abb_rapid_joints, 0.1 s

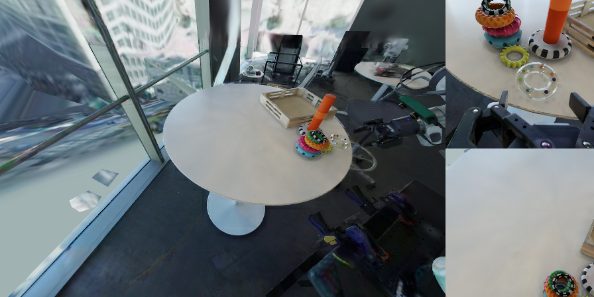R joints -25 28 -25 -130 73 107 26, 422 -223 45, 51 65 -57, 77 -63 -2, 88. Camera 279 510 466, 60 -34 -72, -47 -88 2
MoveAbsJ [-25.3,28.2,-25.4,-130.3,72.7,107.4,26.0], vmax, fine, tool0;
g_MoveTo 87.9;

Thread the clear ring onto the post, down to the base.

MoveAbsJ [-26.3,29.3,-24.5,-129.5,73.4,107.0,25.0], vmax, fine, tool0;
